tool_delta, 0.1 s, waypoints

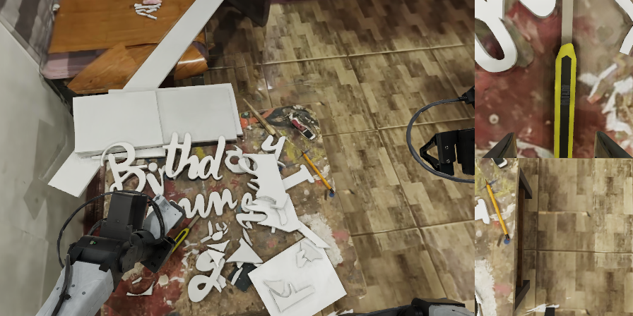R 368 488 253, -10 88 47, 98 1 17, 98. L -166 733 144, 21 94 28, 82 -2 -56, 43. Camera 800, 0 90 43, 100 0 0

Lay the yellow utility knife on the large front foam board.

L497507514497500502499
